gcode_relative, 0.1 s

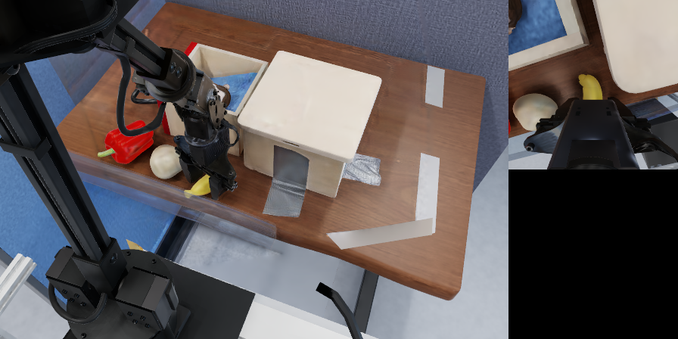R 198 26 23, 0 0 -100, -24 -97 0, 38. Camera -81 -176 520, 53 25 -81, 43 -90 0

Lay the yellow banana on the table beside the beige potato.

G91 G1 X-0.9 Y0.1 Z12.6 A0.0 B0.1 C0.0 S38.4
